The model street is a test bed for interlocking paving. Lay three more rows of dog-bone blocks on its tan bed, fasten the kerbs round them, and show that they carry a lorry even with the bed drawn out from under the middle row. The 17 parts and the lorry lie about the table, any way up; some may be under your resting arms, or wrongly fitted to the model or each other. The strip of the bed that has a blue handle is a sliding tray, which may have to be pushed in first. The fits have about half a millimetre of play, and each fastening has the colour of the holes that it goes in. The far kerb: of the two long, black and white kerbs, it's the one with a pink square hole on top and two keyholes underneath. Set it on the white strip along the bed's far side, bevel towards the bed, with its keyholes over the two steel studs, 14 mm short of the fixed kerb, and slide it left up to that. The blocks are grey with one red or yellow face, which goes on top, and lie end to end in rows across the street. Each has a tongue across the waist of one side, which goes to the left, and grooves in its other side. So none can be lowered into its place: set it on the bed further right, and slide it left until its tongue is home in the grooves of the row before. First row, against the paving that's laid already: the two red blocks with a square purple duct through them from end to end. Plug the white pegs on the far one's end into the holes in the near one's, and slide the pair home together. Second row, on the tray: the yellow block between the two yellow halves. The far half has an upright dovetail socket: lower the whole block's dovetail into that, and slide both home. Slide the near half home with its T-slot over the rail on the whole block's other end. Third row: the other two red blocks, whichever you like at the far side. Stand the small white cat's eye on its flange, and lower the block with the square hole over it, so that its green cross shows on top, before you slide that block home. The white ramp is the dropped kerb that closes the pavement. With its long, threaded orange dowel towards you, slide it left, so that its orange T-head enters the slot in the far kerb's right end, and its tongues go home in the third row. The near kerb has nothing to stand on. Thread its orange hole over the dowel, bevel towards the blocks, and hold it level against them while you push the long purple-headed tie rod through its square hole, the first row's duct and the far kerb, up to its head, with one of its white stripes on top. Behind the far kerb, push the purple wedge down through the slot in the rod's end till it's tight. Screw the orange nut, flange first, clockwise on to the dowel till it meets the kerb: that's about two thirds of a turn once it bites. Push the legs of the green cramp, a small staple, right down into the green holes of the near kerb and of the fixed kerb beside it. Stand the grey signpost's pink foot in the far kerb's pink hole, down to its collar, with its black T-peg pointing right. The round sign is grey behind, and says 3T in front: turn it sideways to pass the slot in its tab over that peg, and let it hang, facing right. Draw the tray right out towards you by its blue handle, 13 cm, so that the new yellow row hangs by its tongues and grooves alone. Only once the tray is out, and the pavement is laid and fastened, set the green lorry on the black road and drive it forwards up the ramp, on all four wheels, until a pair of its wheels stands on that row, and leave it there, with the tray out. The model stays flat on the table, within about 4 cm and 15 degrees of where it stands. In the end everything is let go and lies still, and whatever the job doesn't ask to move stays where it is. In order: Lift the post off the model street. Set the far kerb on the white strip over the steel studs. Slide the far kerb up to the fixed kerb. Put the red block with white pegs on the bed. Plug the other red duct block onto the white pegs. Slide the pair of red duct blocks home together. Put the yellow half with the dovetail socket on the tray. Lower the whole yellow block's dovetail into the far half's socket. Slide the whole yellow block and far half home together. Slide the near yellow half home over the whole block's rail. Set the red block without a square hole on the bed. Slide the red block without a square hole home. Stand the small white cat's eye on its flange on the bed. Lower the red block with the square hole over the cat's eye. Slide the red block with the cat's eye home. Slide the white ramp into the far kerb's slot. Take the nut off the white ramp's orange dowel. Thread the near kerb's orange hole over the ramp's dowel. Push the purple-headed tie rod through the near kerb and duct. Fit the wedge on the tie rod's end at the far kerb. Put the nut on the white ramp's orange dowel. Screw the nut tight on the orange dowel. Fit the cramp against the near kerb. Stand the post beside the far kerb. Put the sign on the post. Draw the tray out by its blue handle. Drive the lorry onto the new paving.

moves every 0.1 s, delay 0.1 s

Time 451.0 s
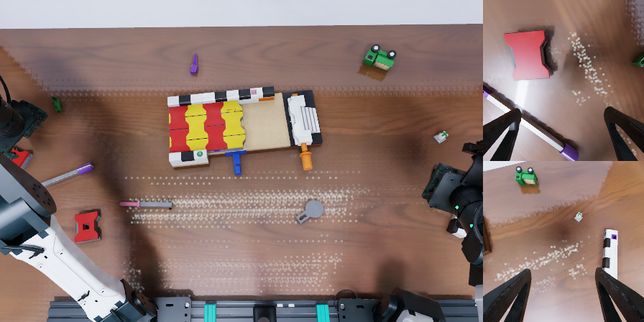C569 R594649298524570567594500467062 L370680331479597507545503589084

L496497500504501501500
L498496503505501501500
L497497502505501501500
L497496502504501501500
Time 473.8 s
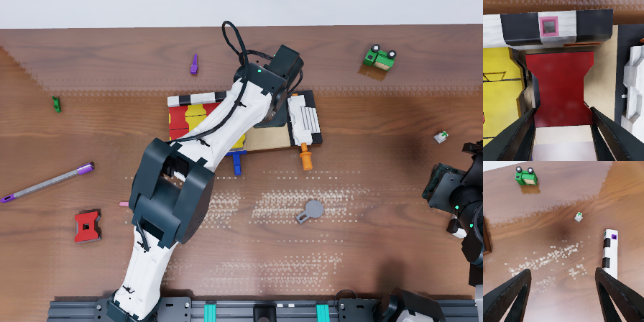C569 R594649298524570567594500467062 L509682346499596529600499506052

L497516501
L497515501497500502490
L496516500497500502490
L497515500497500502490
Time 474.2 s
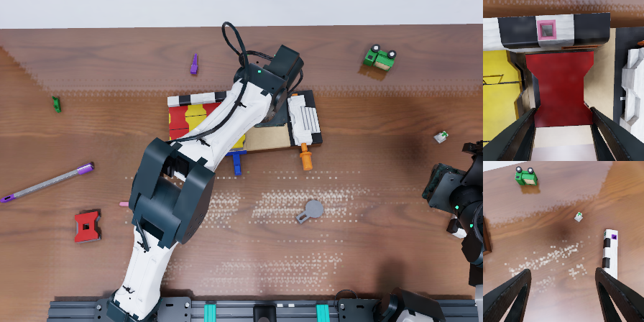C569 R594649298524570567594500467062 L509683346500595530600498506052

L496515500497500502490
L496515500497500502490
L496515500497500502490
L496515499497500502490
L497515499497500502490
L496515499497500502490
L496515500497500502490
L497515500497500502490
L497515499497500502490
L496515500497500502490
L495521499495500503490
L494525499494500503490
L493528499494499504490
L494524500495500503490
L495519500496500502490
L496515500496500502490
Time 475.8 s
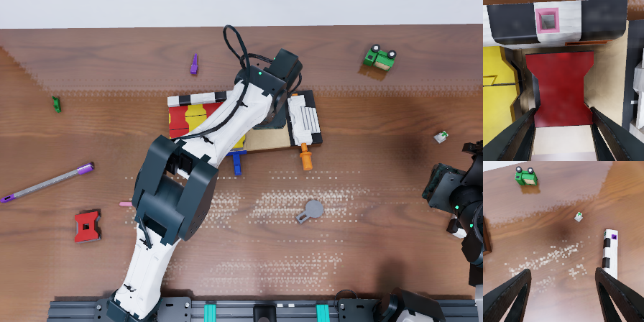C569 R594649298524570567594500467062 L509686346498596528600500506052

L496515500496500502490
L496515500497500502490
L500507500498500501490
L502500500500501500490
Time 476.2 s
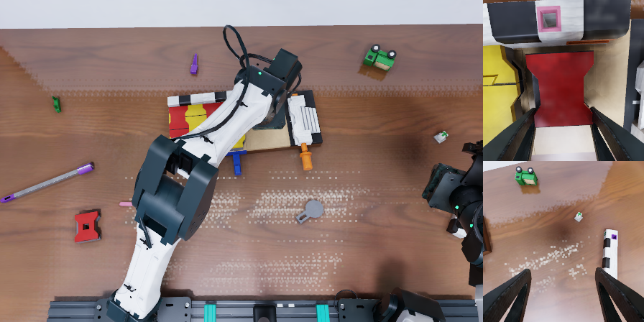C569 R594649298524570567594500467062 L508686346498596527600500506052

L502500500
L502501500
L502501500
L502501500
L502501500
L502501500
L502501500
L502501500
L502501500
L502501500
L502501500
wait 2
L500503502
L498504505
L499504504
L499506505
L499508507
L499507506
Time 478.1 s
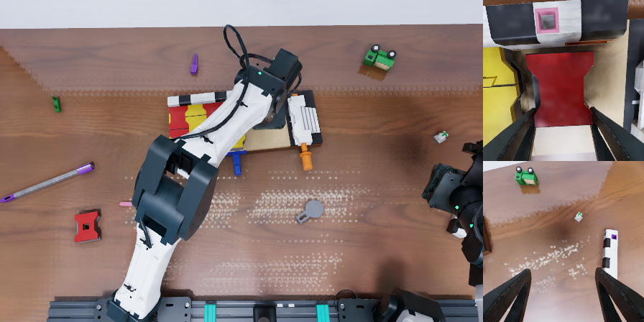C569 R594649298524570567594500467062 L508686346498596528600500505052

L499508505
L498508505
L498507505
L498507505
L498507505
L498507504
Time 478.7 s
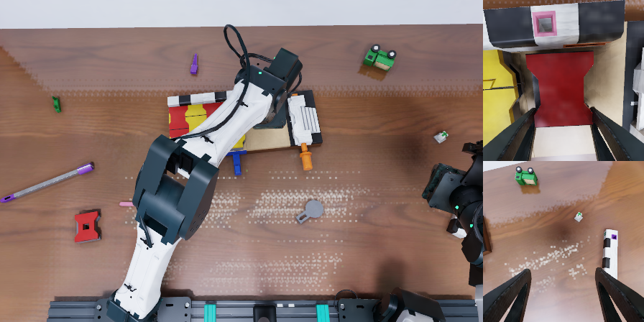C569 R594649298524570567594500467062 L509686347499596528600500504052

L497508504
L497508504
L497508504
L498508504
L497508504
L498508504
L497511505498498500490
L497514506
L497515506498498501490
L496512505
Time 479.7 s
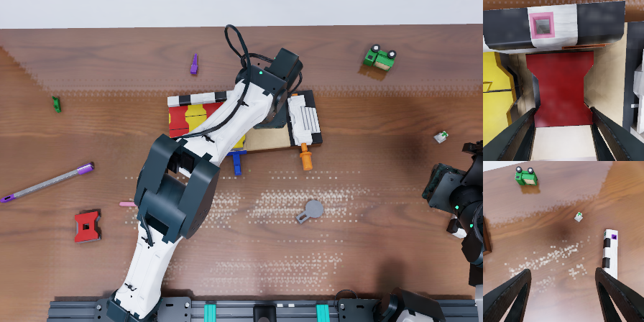C569 R594649298524570567594500467062 L509687347499596528600500504052

L496511504
L495511503
L495510503
L495510503
L495510503
L495510503
L495510503
